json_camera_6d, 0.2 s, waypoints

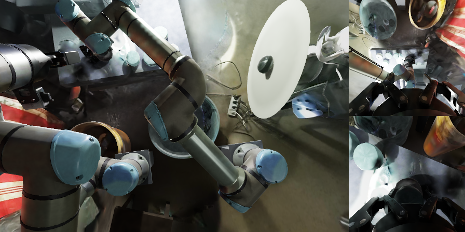R -360 -321 921, 0 12 99, -86 50 -6, 88. L -309 -155 489, -7 -38 92, -99 13 -2, 87. Camera 1369, 0 -12 -99
{"right": {"position": [-0.360, -0.321, 0.921], "rotation": [0.507, 0.856, -0.107, -0.862, 0.503, -0.062], "gripper": 0.088}, "left": {"position": [-0.309, -0.155, 0.489], "rotation": [0.116, 0.916, 0.384, -0.991, 0.135, -0.021], "gripper": 0.087}}

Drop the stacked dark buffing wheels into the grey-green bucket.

{"right": {"position": [-0.359, -0.322, 0.925], "rotation": [0.508, 0.855, -0.107, -0.862, 0.504, -0.062], "gripper": 0.088}, "left": {"position": [-0.309, -0.155, 0.489], "rotation": [0.116, 0.916, 0.384, -0.991, 0.135, -0.021], "gripper": 0.088}}
